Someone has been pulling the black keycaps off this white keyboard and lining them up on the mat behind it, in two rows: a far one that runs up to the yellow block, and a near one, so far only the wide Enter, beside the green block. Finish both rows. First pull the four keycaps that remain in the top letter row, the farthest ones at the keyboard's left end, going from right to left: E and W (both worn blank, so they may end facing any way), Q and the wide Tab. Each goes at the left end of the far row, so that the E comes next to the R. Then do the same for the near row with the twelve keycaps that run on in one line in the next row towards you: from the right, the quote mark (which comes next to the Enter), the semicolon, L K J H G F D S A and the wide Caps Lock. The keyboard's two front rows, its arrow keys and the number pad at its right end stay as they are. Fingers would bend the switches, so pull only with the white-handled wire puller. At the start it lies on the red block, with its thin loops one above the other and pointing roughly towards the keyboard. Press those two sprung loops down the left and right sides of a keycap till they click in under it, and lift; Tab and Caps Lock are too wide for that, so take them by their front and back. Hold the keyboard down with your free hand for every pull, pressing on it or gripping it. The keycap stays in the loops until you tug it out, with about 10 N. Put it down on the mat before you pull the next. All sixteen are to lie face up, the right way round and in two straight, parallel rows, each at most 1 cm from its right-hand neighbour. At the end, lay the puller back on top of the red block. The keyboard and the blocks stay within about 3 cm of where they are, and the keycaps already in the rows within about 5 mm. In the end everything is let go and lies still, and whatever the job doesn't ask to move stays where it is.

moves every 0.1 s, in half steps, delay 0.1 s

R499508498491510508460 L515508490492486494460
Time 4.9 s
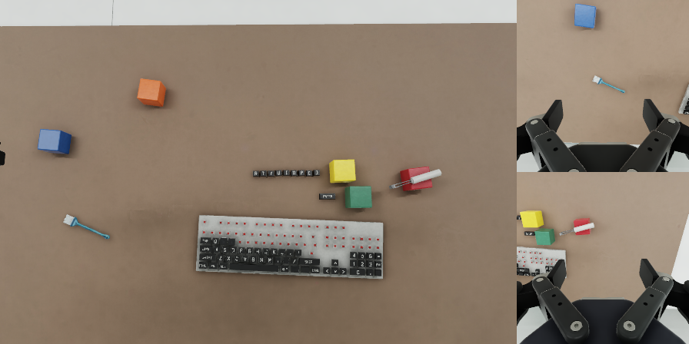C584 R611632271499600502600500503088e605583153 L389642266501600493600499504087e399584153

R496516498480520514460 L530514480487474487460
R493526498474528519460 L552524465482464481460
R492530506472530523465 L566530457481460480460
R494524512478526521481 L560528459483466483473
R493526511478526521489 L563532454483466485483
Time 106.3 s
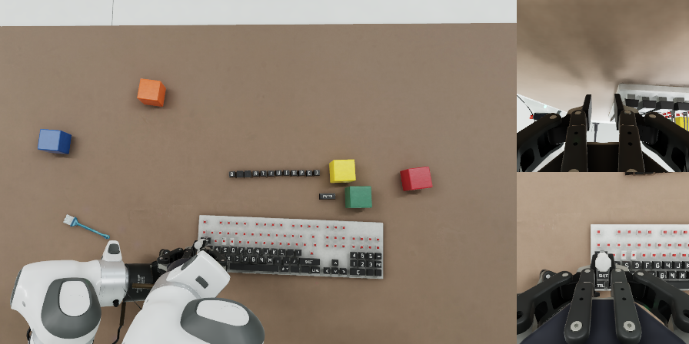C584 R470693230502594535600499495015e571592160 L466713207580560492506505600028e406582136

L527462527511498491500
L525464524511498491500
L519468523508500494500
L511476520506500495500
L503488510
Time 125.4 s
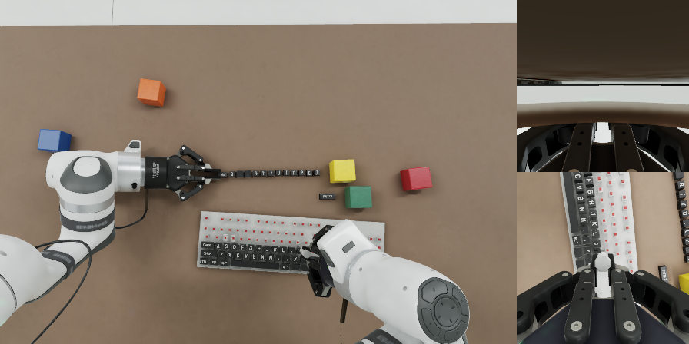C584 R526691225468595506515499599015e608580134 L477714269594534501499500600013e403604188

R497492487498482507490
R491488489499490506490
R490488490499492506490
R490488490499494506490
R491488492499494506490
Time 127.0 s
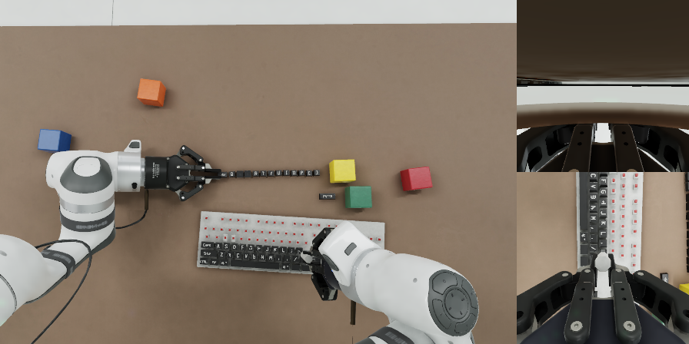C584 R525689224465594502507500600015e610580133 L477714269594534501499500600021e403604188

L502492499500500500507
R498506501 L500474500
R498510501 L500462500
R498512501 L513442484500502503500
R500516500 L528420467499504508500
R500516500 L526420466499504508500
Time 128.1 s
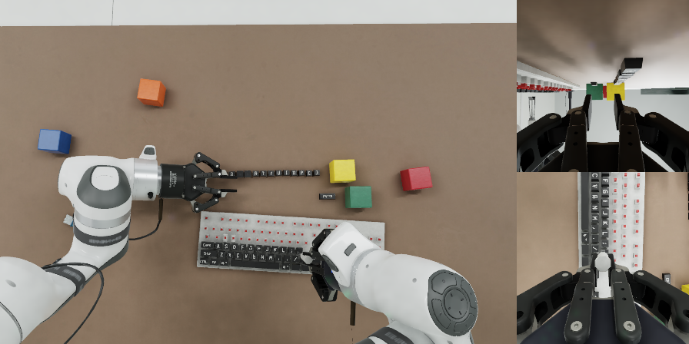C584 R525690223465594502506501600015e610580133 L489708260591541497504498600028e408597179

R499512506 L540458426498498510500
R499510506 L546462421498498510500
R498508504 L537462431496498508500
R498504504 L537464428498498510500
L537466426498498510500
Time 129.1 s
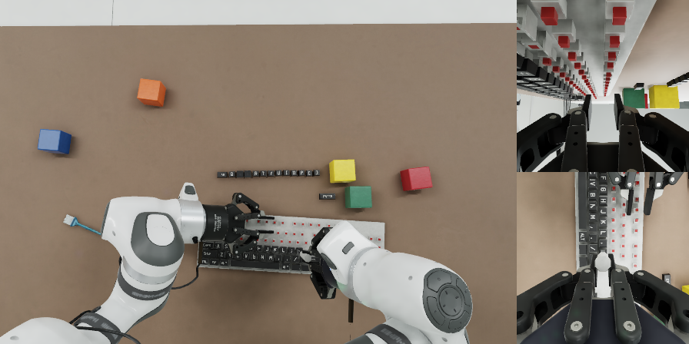C584 R525692224466594502507500600015e609580134 L509708237586551495507499600028e414591167

L517476442498498507500
L512474451498496507500
L503470466
R500498500 L499472470
R500500500 L494474474498496504500
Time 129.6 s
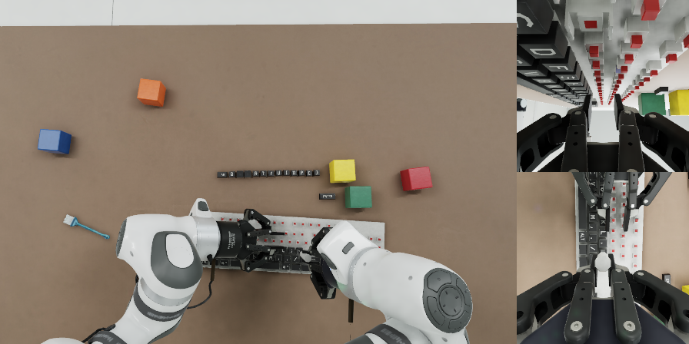C584 R525692224466594502507500600015e609580134 L513709229584554494508499600028e416590164

R500502500 L491478474
R500504500 L493478475498498504500
R500506500 L493478475499498506500
R500508500 L494480471
R500508500 L495484468498498507500
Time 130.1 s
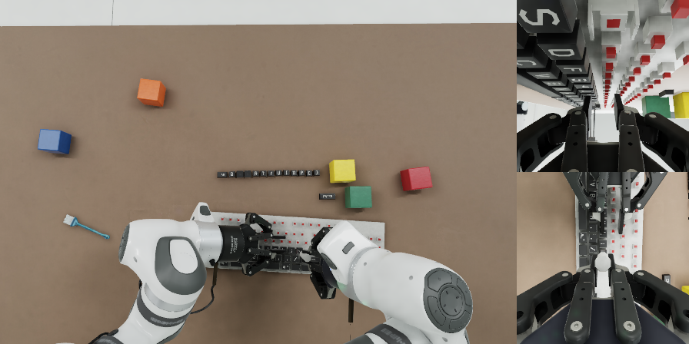C584 R525692224465594502507500600015e609580134 L514710228583556494508499600028e417589163

R502508499 L495484468
R502510499 L495484468
R502510499 L494484471
R502508499 L494484471
R502508499 L494484477
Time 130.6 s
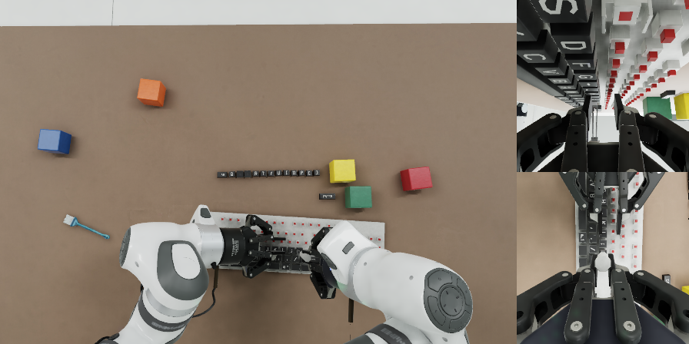C584 R525692224465594502507500600015e608580135 L514710226582557495507500600028e417589161

R500506500 L495484484
L493486495
L494486508
L496490514
L499494514
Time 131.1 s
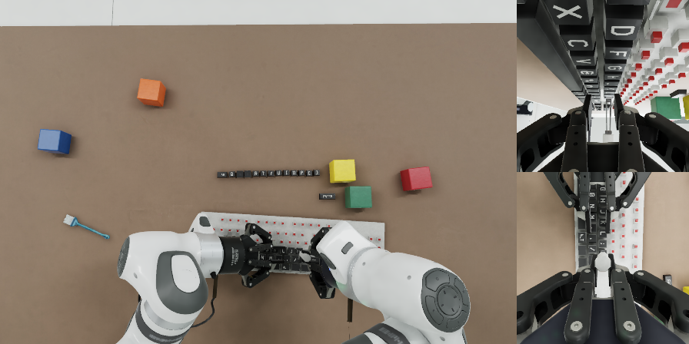C584 R525693224465594502507500600015e608580135 L513708222581558494507500600028e416587158

L497498513
L499500511
L500500510
L502500506
L504500505
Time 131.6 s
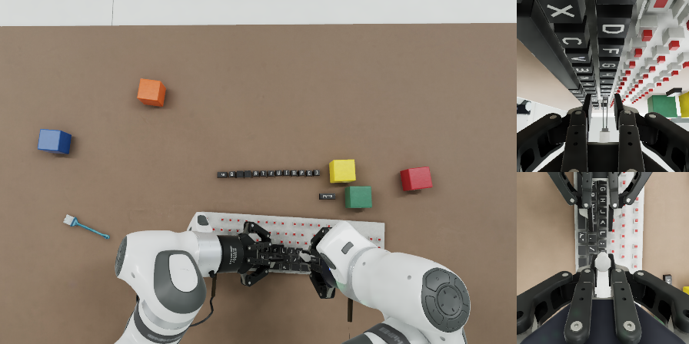C584 R525693224465594502507500600015e608580135 L513708223581558495506500600028e416587158

L505500503
L505500503
L504502502
L504502502
L503504500
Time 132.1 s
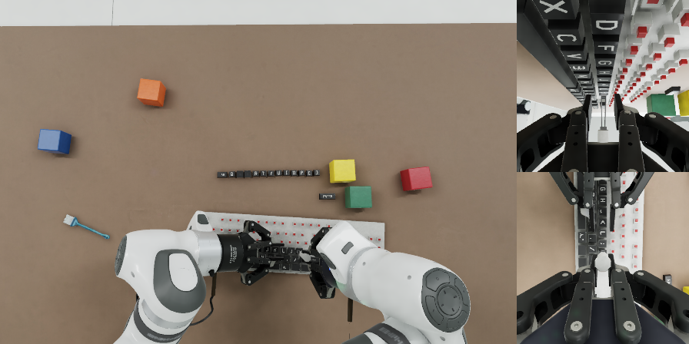C584 R525693224465594502507500600015e608580135 L513707224581558495507500600028e416587158

L503504500
L503506500
L503506500
R502508499 L503512500
R502514499 L503516500
R502516499 L503514500
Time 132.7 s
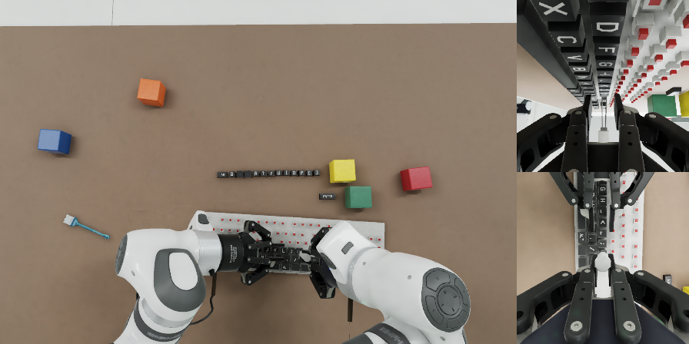C584 R525693224465594502507500600015e608580135 L513708223581558494507501600028e416587159

R502522499 L504514502
R503528497 L503512503
R503532497 L503510503
R506530498 L503512503
R503524497 L500516503
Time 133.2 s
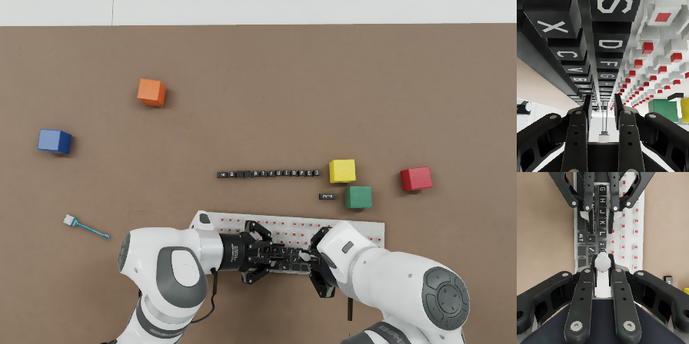C584 R525695224465594502506500600015e608580136 L513710223581558493507502600028e416588160

R500512497 L500516503
R500508497 L500516503
R502508499 L500516503
R502508499 L498516501
R502506499 L498516501
R502506499 L498516501
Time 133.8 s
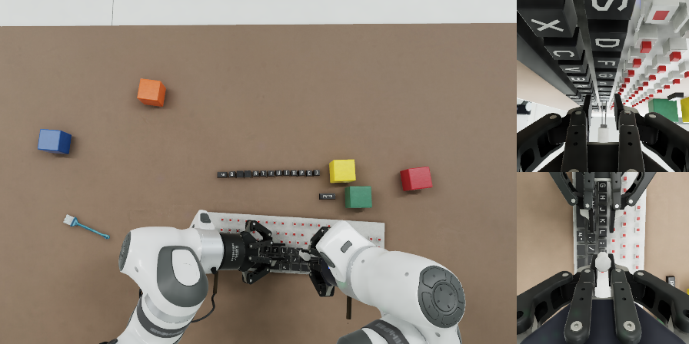C584 R525696224465594502507500600015e607580136 L514710223582558493507501600028e416588160

R502506499 L498516501
R502506499 L498516501
R502506499 L498516501
R503506497 L498516501
R503506497 L498516501
R503506497 L498516501
R503506497 L498516501
R502502499 L498516501
R500496500 L498516501
L498516501
L498516501
L498516501
L498516501
L498516501
L498516501
L498516501
L498516501
L498516501
L498516501
L498516501
L498516501
L498516501
L498516501
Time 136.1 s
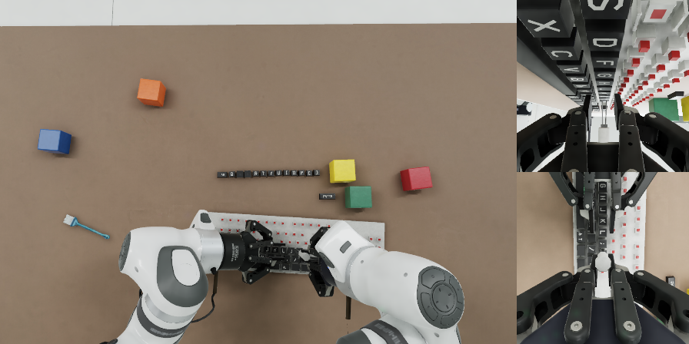C584 R525696224465594502506500600015e607580136 L514710223582557493508501600028e416588160

L498516501
L498516501
L498516501
L498516501
L498516501
L498516501
L498516501
L498516501
L498516501
L498516501
L498516501
R500474500 L498516501
R500454500 L498516501
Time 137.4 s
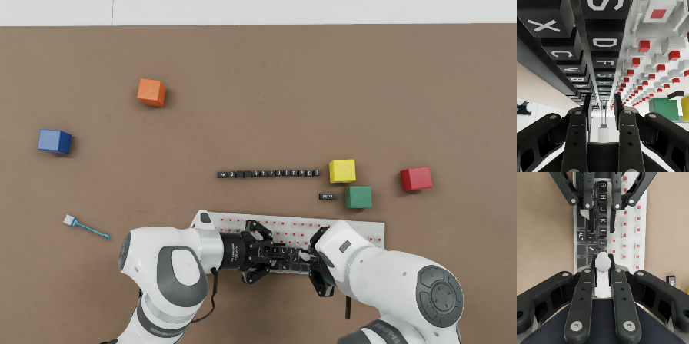C584 R525696224466594502507500600015e607580136 L514710223582557493508501600028e416588160

R500440500 L498516501
R500432500 L498516501
R502436496 L498516501
R505448493 L498516501
R506466492 L498494501
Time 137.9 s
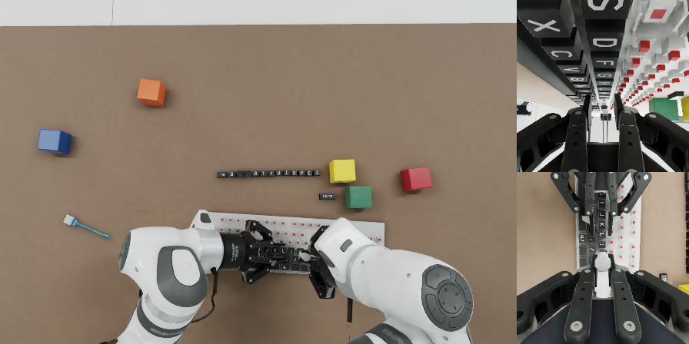C584 R524687224466594501507501600015e609580134 L514710223582557493508501600028e416588160

R505480493 L498472501
R505490496 L508454501502498499514
R503494497 L518440500502498499514
R503494497 L517442496500498500513
R503494497 L525448490
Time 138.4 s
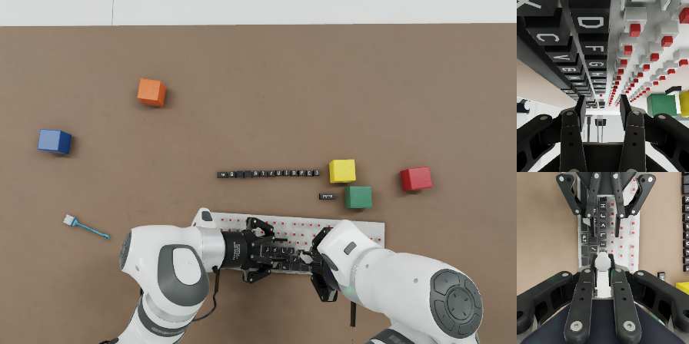C584 R525686224466594501507501600015e610580132 L516707225582556494508500600042e417588160

R503494497 L527456486
R505496496 L529464484
R505498496 L528468487
R503502495 L524472488
R502502496 L518478490
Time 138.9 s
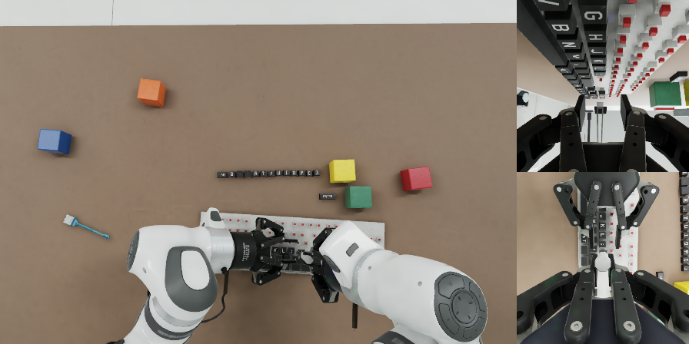C584 R525685224465594502507500600015e611580131 L520703224583555493508500600042e417588159

L515482490
L516484492
L519484492
L522486492
L521488494
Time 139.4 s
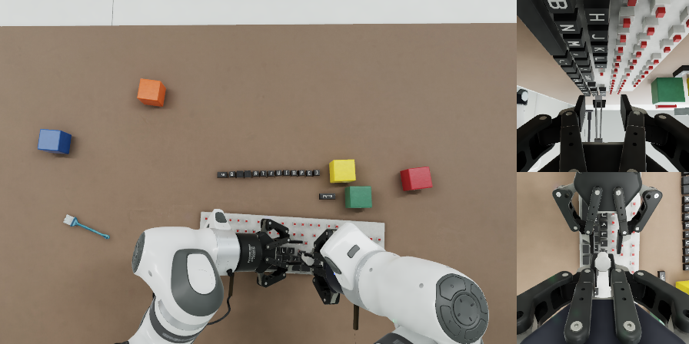C584 R525685223466594502507500600015e611581131 L523702224583556493508500600042e417588159

L516490495
L512492496
L507492496
L507492496
L506492495
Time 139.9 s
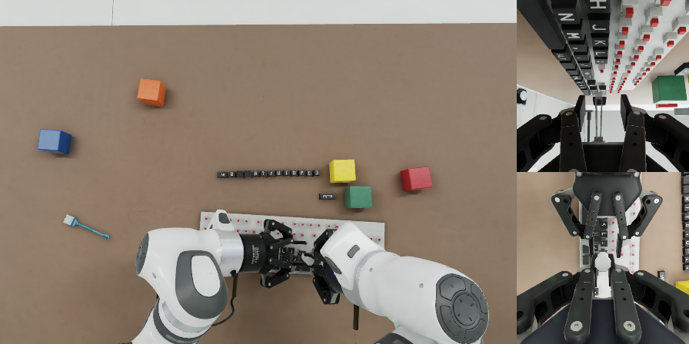C584 R525685223465594502507500600015e611581131 L525701224582556494507500600042e418588159

L503494495
L500494497
L496496498
L494496499
L494496499
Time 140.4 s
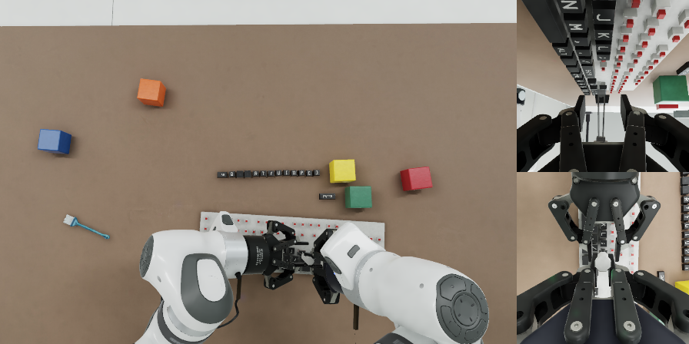C584 R525685223465594502507500600015e611581131 L526701223582557494507501600042e418588159

L494496499
L494496499
L494496499
L494496499
L494496499
L495498497
L496500495
L496502495
L496502495
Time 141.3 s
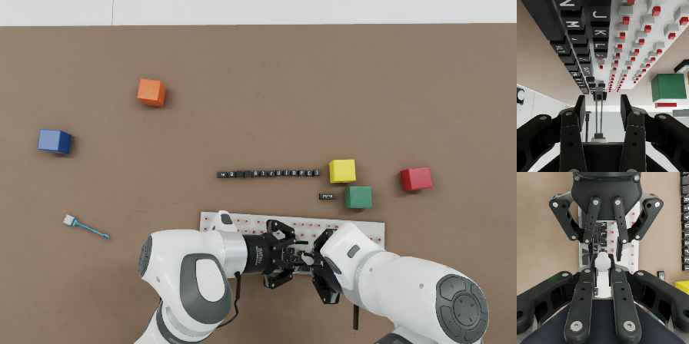C584 R525685223465594502507500600015e611581131 L526701224582557495507500600042e418588158

L496502495
L497500497
hold
hold
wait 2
L502500499500502500460
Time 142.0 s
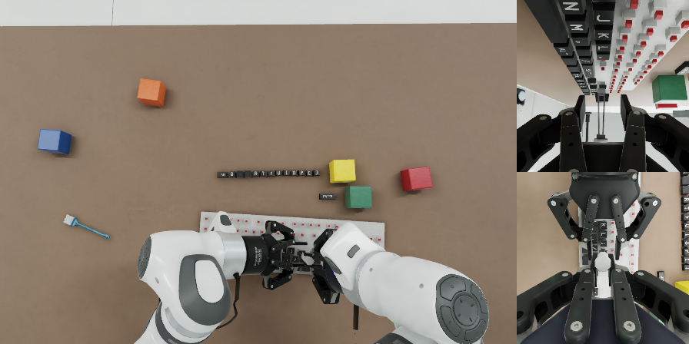C584 R525685223465594502507500600015e611581131 L525701223582558494507500600042e418588158

L502500499500502500460
L502500499500500500460
L500500500502500499475
L500500500502500499486
L501500502502500499486
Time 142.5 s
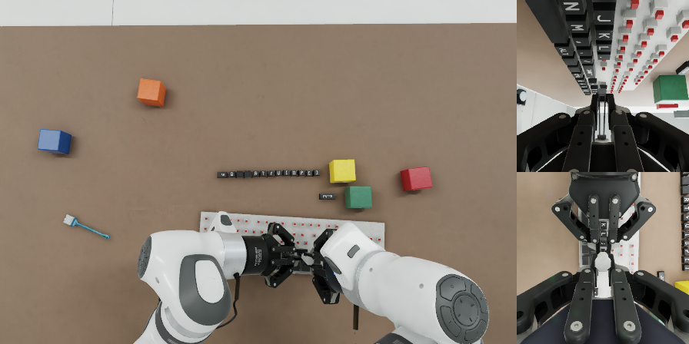C584 R525685223465594502507500600015e611581131 L525701223581558494507500600014e418588158

L500500500502500499486
hold
hold
hold
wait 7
R501480502 L501506502
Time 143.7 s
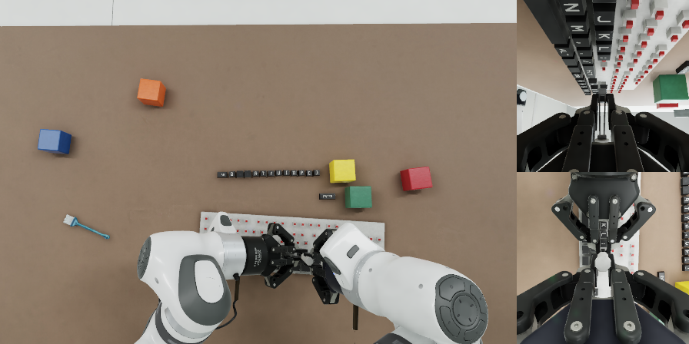C584 R525685223465594502507500600015e611581131 L525701223582557494507499600014e418588158

R501460502 L501512502
R501438502 L501520502
R500418500 L500528500
R500422500 L484532503
R498428501 L467536504
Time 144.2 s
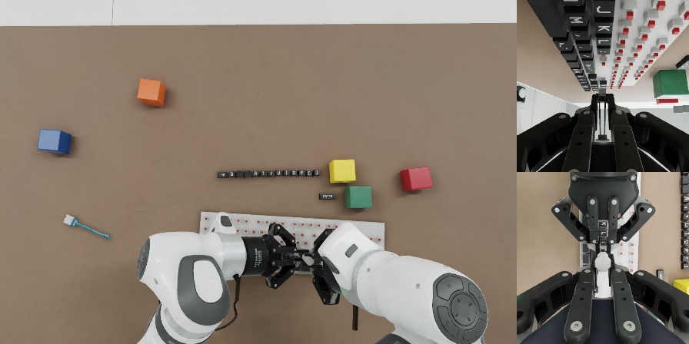C584 R525682224467594502506501600015e612581131 L526700223583556495507499600014e418587158

R503442497 L457528527497498505490
R509464492 L461510547
R512478490 L483502571498498501490
R514486489 L501502587
R512486490 L523506595497498503490
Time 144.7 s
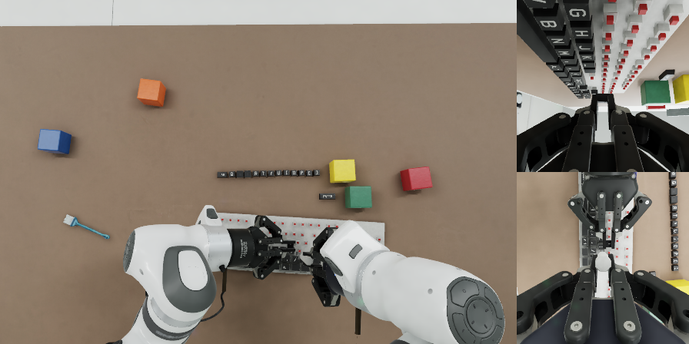C584 R524676224465594502506500600015e613581129 L518701230582557498505497600014e417588160

R503502495 L544522598494498502490
R495518497 L559538601491496502490
R489532499 L565548602493496504490
R483552501 L567562595493494504490
R477562506 L565566583494494505490
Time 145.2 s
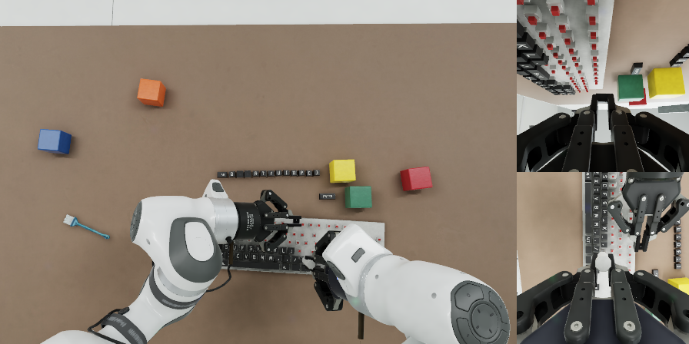C584 R524676223466594502506500600015e613581129 L524701244583555498503498600014e419593169

R474566509 L561566569494494505490
R470564511 L557560557495496507490
R472550510 L547548545497496505490
R474544509 L538544537497496505490
R475538507499500506490 L531544532497494505490
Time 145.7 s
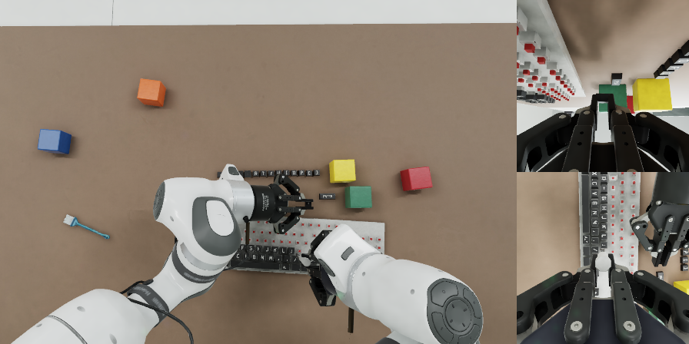C584 R524683223468595503507500600015e610580131 L530707251584555499502499600014e423599178

R475536505499498506490 L527544527498494507490
R477536503499498506490 L526544525498494507490
R478536505499498506490 L527544524497494505490
R479532506499498506490 L526540523497496505490
R479528506501496504490 L523534522498496504490
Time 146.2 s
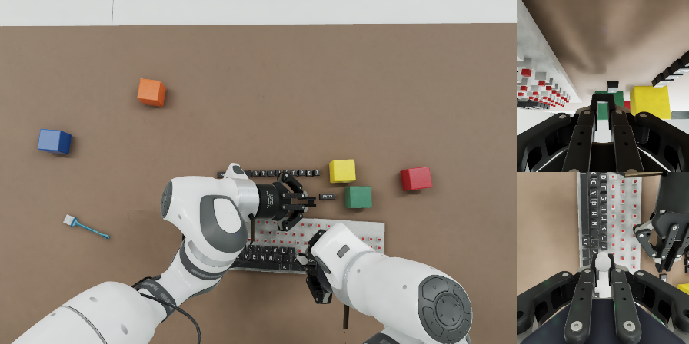C584 R523687223467594502508500600015e609580133 L532711252583556500501499600014e424602180

R479524506501496504490 L521530522498496504490
R481520505501496504490 L518528522498496504490
R481520505499496506490 L518526522498496504490
R482518507499498506490 L516532520498496504490
R487518506 L517538517
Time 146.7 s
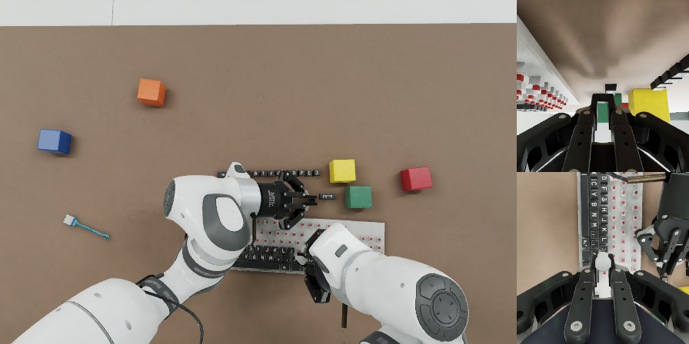C584 R522688223466594502507500600015e608580133 L533712253583556500501498600014e425603181

R492514506 L513532513
R495508504 L508522509
L505512509
R498494501 L504506507
R498492501 L502506506
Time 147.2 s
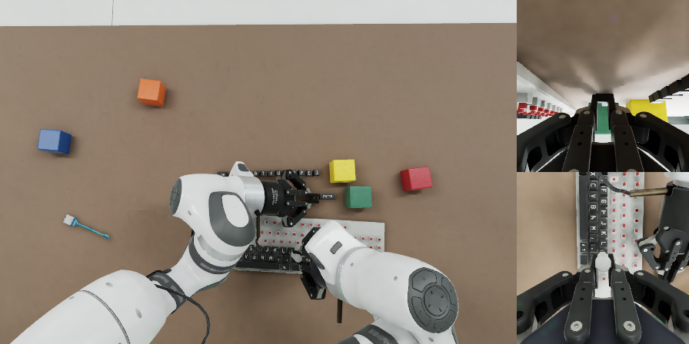C584 R520691224465594502507501600015e606580136 L534715254582557501500499600014e427605183

R498492501 L502506506
R500494500 L503508503
R500496497 L503506503
R502496496 L501506502
R502498496
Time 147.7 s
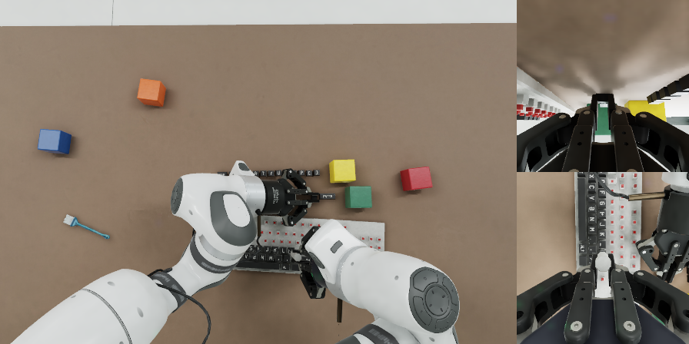C584 R520690224465594502507500600015e606580136 L535716255582557501499499600014e427606184

R502498496
R502498496
R502498496
R502498496
R502498496
R500496497
R502496499
R502496499
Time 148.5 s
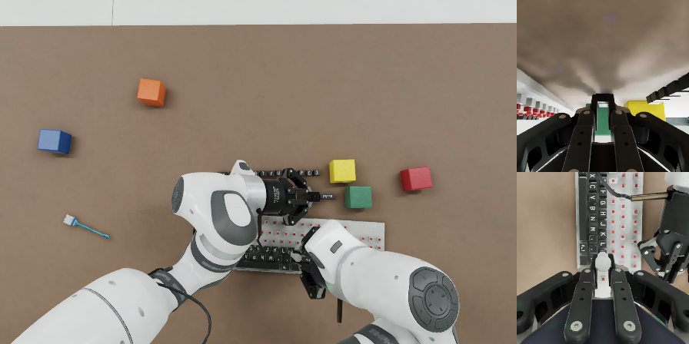C584 R520690224465594502507501600015e606580136 L535716255582557501499500600014e427606184

hold
hold
hold
hold
hold
